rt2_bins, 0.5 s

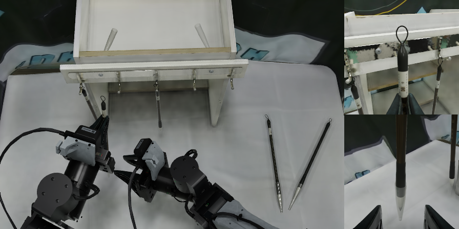R 324 112 180, 36 90 -24, 87 -42 -26, 41. L 374 139 332, 95 -31 -2, -31 -95 -1, 7. Camera 79 3 1058, 39 0 -92, -1 -100 0

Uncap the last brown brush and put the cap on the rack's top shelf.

0 140 151 125 129 131 127 181 128 128 128 128 128 128 255
